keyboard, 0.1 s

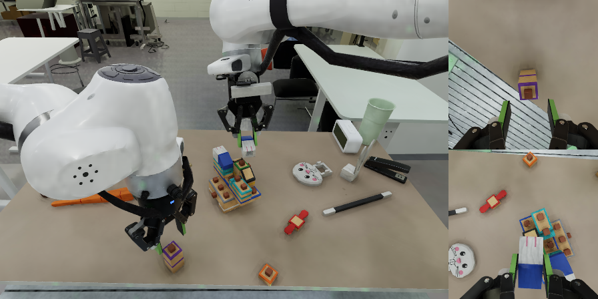R 63 376 507, 9 92 -37, -99 6 -11, 31. L -104 455 283, 0 100 0, 70 -1 71, 49. Camera 562, 1 62 78, 100 -1 0

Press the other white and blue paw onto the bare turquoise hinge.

R> a3 f5 s12 k1 q4 x31 L> x1
